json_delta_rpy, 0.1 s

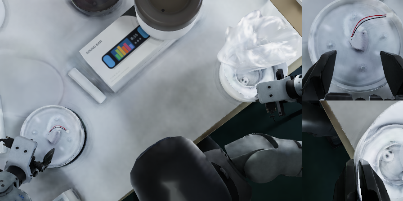R 63 -306 98, 23 45 -87, 89 -46 0, 4. L 284 239 118, 33 -55 -77, -85 -53 1, 56. Camera 109 17 987, 13 -9 -99, -57 -82 0

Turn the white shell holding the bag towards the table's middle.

{"right": {"position": {"x": -0.8, "y": 8.3, "z": -0.1}, "rotation": {"roll": -0.3, "pitch": 0.1, "yaw": 3.9}, "grip": 0.00}, "left": {"grip": 0.68}}
